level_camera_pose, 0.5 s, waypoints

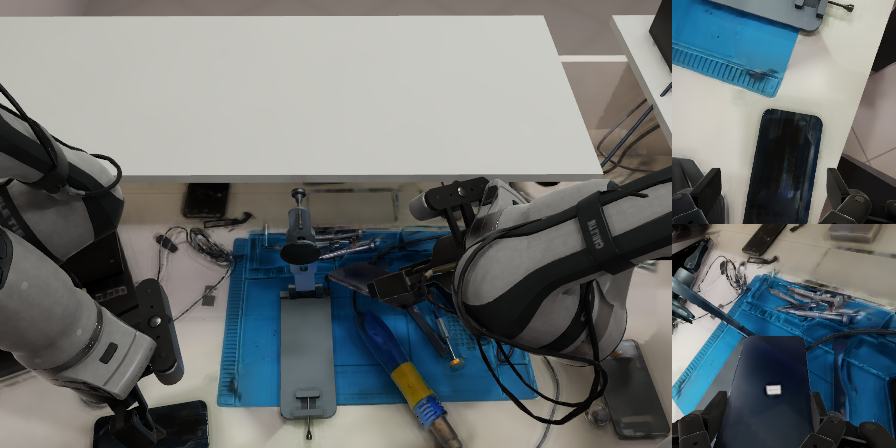R 77 723 489, -58 76 28, 75 37 55, 73. L -234 763 330, 20 98 7, 34 0 -94, 87. Camera 838, 0 77 64, 100 0 0
R519681372442576528575537555073 L441691333520598507534500406087

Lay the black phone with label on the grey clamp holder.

R511678363469590529590518539034 L441691333520598507534500406086
